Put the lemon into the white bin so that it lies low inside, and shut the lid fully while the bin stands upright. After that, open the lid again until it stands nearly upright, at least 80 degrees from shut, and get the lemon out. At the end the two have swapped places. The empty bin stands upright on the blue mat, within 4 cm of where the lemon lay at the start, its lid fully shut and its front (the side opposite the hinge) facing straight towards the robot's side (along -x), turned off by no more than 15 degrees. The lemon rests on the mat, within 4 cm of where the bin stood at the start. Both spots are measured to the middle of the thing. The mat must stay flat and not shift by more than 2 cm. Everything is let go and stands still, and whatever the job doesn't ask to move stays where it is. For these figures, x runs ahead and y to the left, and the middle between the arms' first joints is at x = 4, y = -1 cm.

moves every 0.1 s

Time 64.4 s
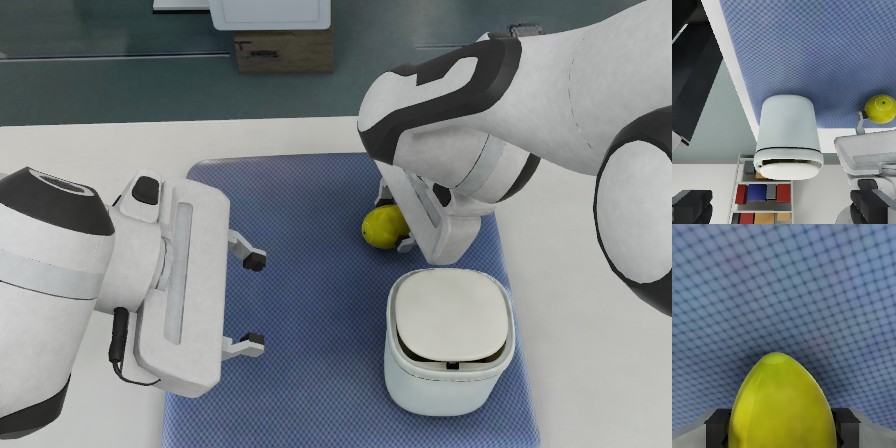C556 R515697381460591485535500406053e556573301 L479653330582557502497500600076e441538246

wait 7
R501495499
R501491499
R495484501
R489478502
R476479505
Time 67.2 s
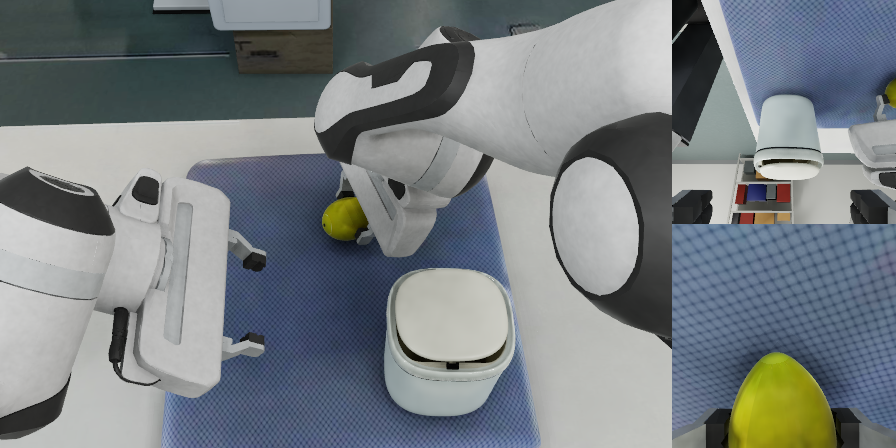C556 R502697384460590486535501406053e551577303 L479653330582557502497500600076e441538246

hold
hold
R501499498
hold
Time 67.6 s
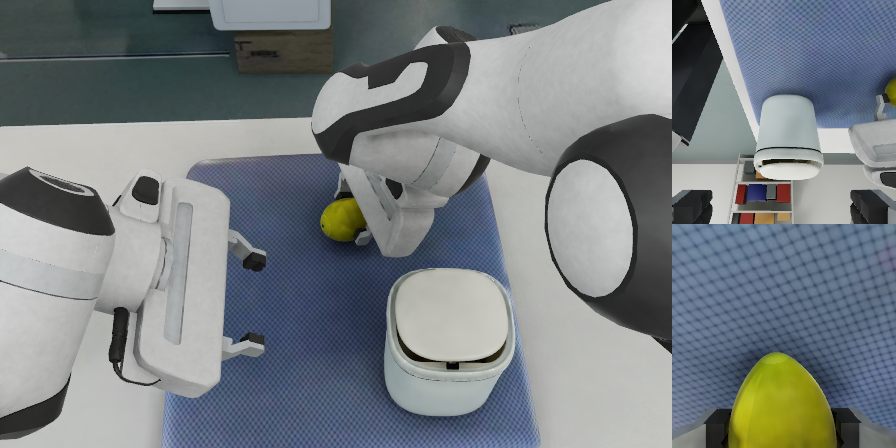C556 R502697383460590485535500406053e551577303 L479653330582557502497500600076e441538246

hold
hold
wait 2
R500499500500500500525
R500499500500500500525
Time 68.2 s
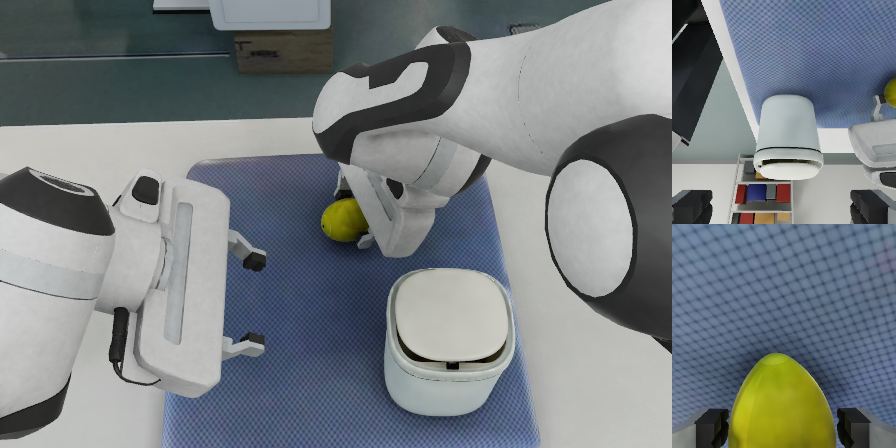C556 R502697383460590485535500406071e551577303 L479653330582557502497500600076e441538246

R500499500500500500516
hold
hold
hold
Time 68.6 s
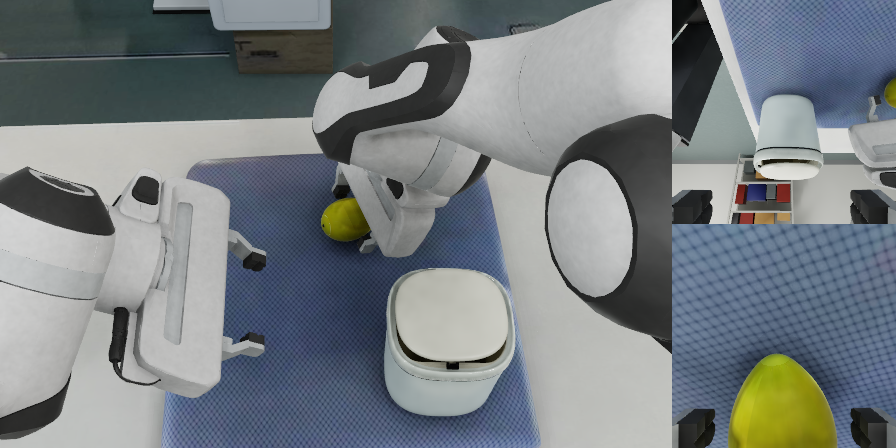C556 R502697383460590485535500406077e551577303 L479653330582557502497500600076e441538246

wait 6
R502495500
R503490501
R508479502
R512470503
R516457504
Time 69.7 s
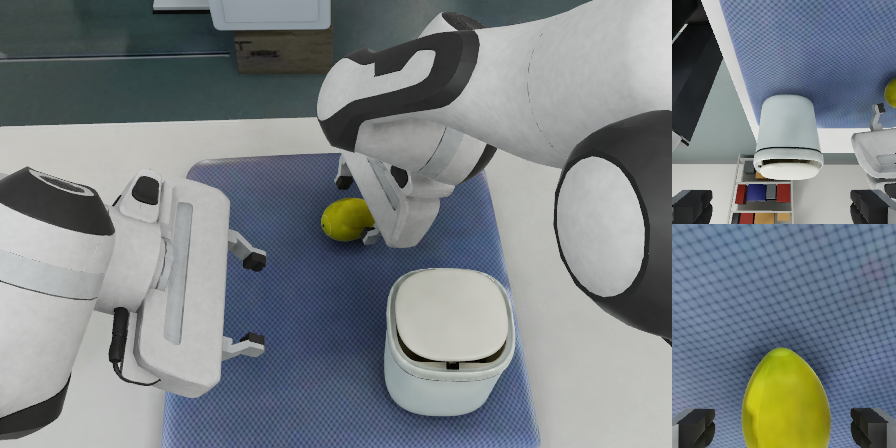C556 R503692385460590485535500406077e552574301 L479653330582557502497500600076e441538246

R518448503
R519437502
R519430501
R518428500
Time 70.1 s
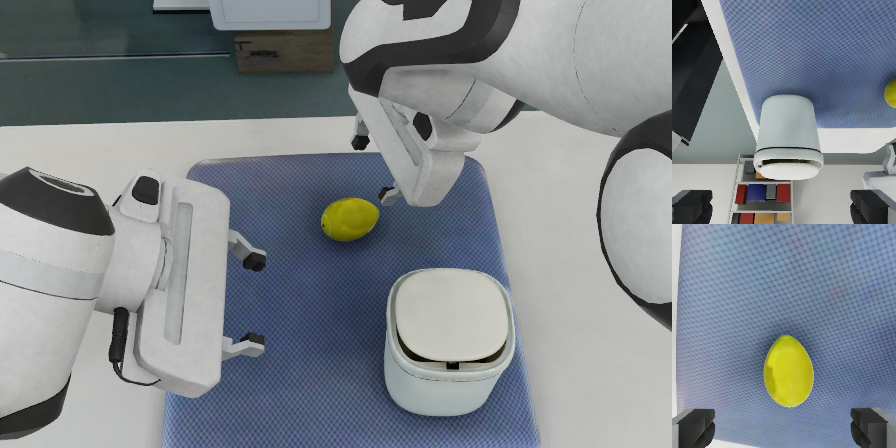C556 R508674387460590485535500406077e554567296 L479653330582557502497500600076e441538246

R517429499
R513444498
R510458498
R505479498
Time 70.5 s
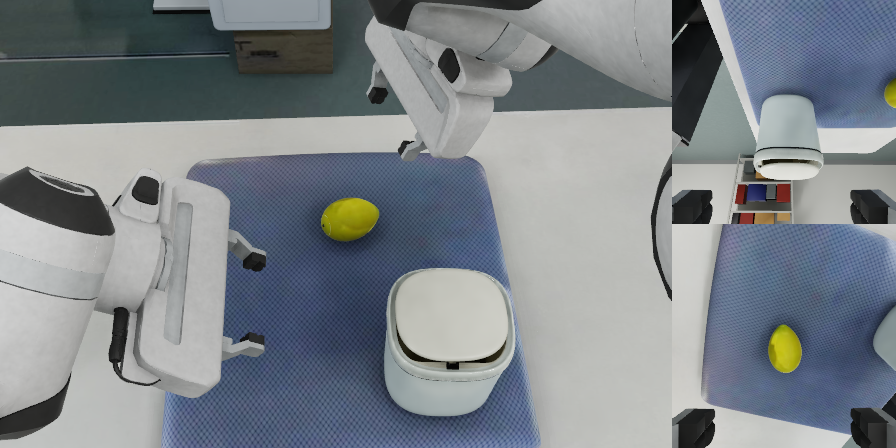C556 R512655388460591485535500406077e556559289 L479653330582557502497500600076e441538246

R502493498
R501502499
R500504499
R500504499
R500504500
R500504500
R500504500
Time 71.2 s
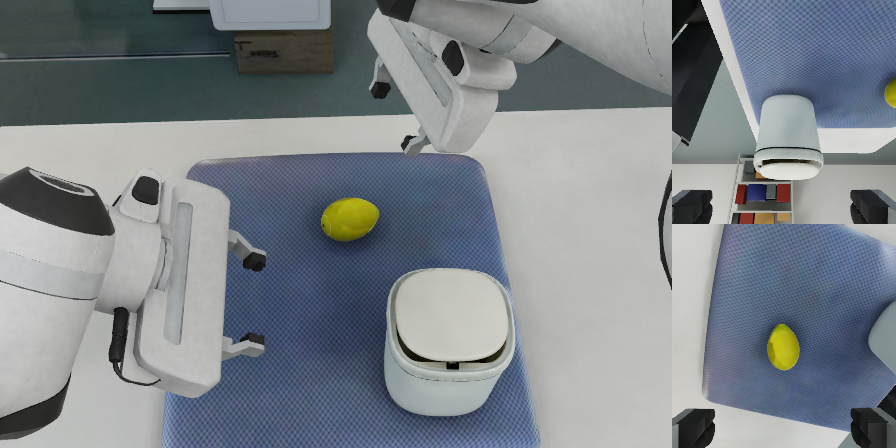C556 R513654387460591485535500406077e556558288 L479653330582557502497500600076e441538246

R500503500
hold
hold
hold
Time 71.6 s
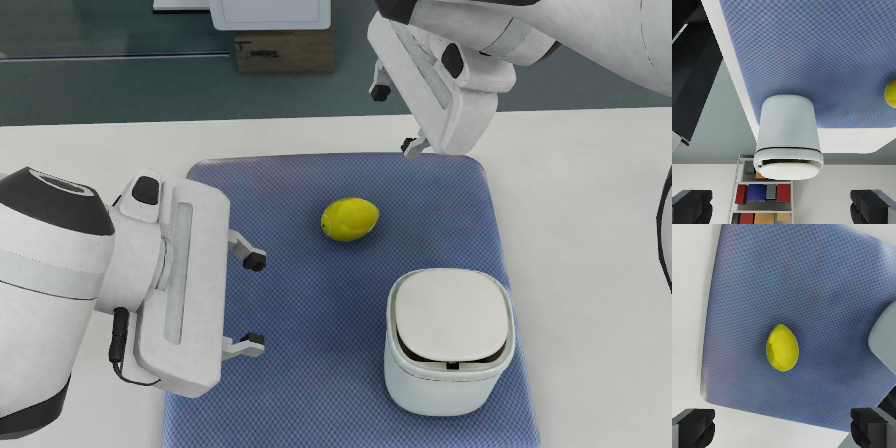C556 R513655387460590484535499406077e556559288 L479653330582557502497500600076e441538246

hold
hold
hold
hold
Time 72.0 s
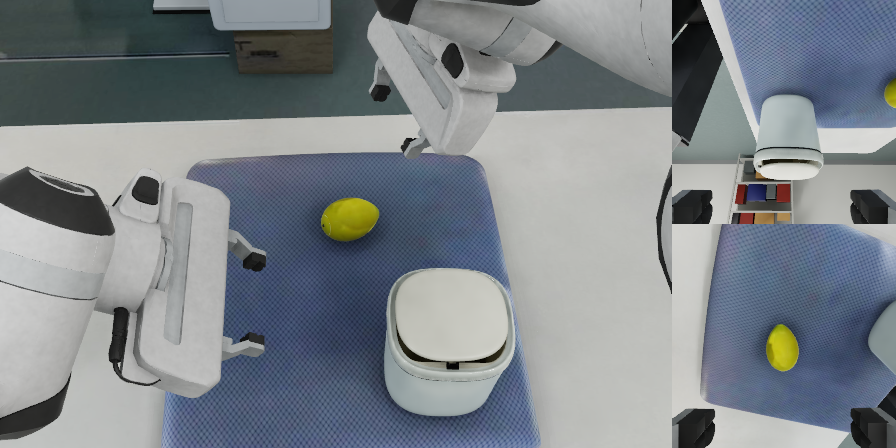C556 R513655387460590484535499406077e556559288 L479653330582557502497500600076e441538246

hold
hold
hold
hold
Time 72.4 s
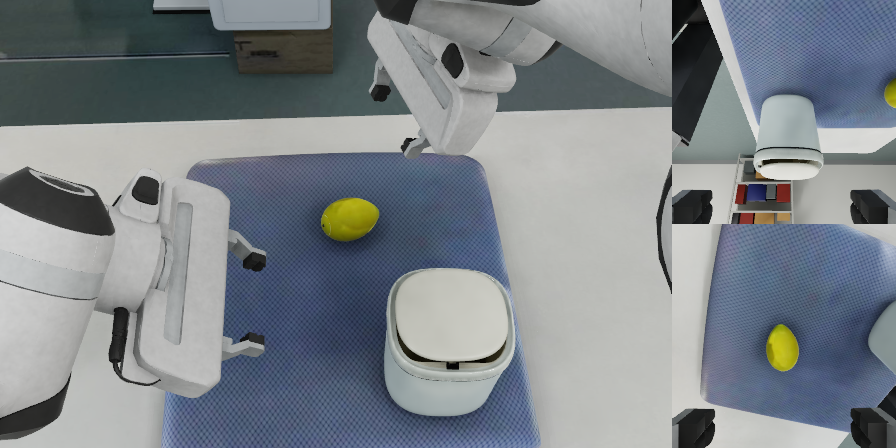C556 R513655387460590485535499406077e556559288 L479653330582557502497500600076e441538246

hold
hold
hold
hold
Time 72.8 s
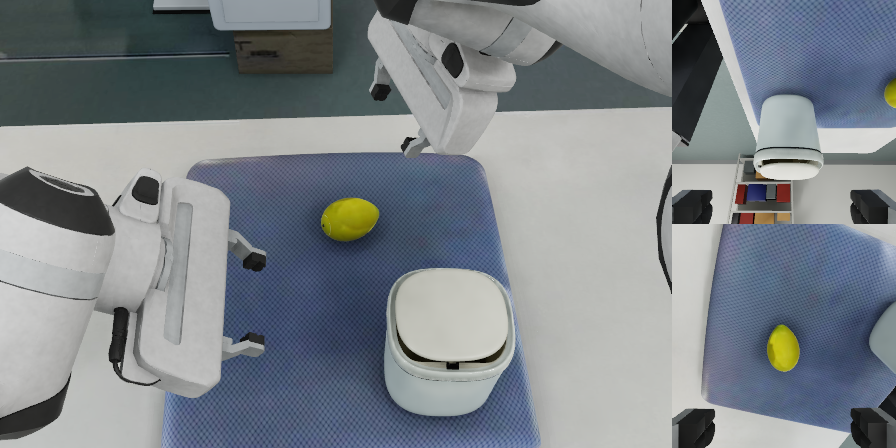C556 R513655387460591485535500406077e556559288 L479653330582557502497500600076e441538246

done
